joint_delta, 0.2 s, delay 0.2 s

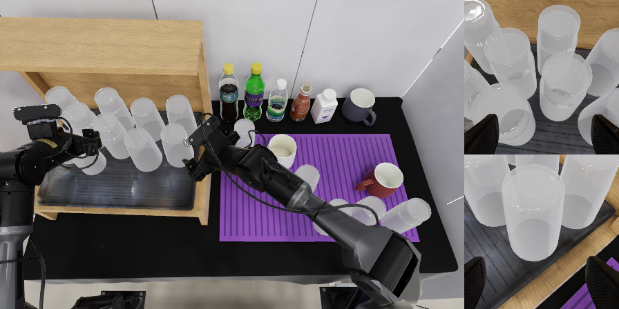R joints 47 100 -92 -1 37 0, 336 74 242, 51 57 -65, 75 -66 0, 76. L joints 4 70 -81 -1 60 1, 336 334 308, 68 5 -73, 8 -100 1, 70. Camera -1 -5 865, 46 0 -89, -1 -100 -1

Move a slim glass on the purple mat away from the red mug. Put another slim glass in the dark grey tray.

R462382661510465491501 L370471558510475497499
